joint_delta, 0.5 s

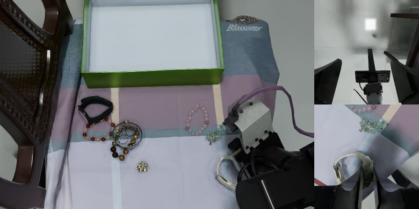R joints 107 63 28 -41 36 67, 18 -205 36, 50 37 -78, 58 -82 -1, 16. L joints 10 86 110 -87 6 9, 277 440 300, 45 -2 -89, 0 -100 2, 87. Camera -115 -40 698, 36 -2 -93, -5 -100 0

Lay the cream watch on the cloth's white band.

R499504479516514500516
